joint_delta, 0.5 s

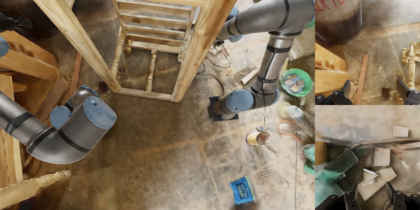R joints -83 -126 -118 -26 90 82, 536 -526 78, 0 0 -100, -97 -26 0, 57. L joints -45 -54 -110 -85 70 41, 378 522 605, 48 -1 -88, 0 -100 2, 88. Camera -151 -25 1229, 20 -1 -98, -10 -100 -1

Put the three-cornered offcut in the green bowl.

R499427507566500499501 L500500500500500500501
